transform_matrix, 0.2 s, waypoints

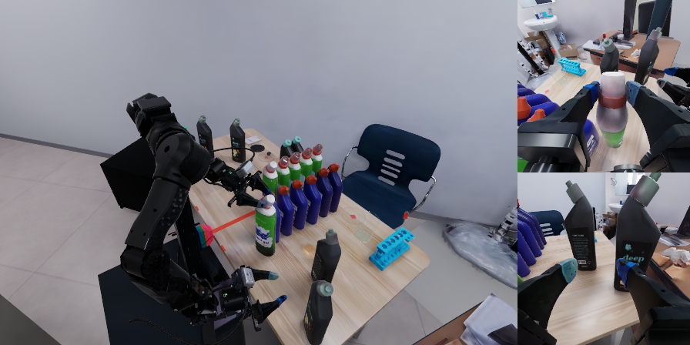R 117 -383 152, 95 -31 -1, -31 -95 0, 51. L 205 -200 264, 42 -88 -21, -91 -41 -9, 33. Camera -120 -639 784, 44 66 -60, 83 -55 0
right matrix: 0.007 -0.311 0.950 0.117 -0.006 -0.950 -0.311 -0.383 1.000 -0.003 -0.008 0.152; gripper: 0.051
left matrix: 0.007 -0.906 0.424 0.205 -0.230 -0.414 -0.881 -0.200 0.973 -0.091 -0.211 0.264; gripper: 0.033

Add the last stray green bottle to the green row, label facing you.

right matrix: 0.006 -0.312 0.950 0.118 -0.003 -0.950 -0.312 -0.382 1.000 -0.001 -0.006 0.153; gripper: 0.052
left matrix: 0.002 -0.905 0.426 0.207 -0.221 -0.416 -0.882 -0.189 0.975 -0.092 -0.201 0.279; gripper: 0.000
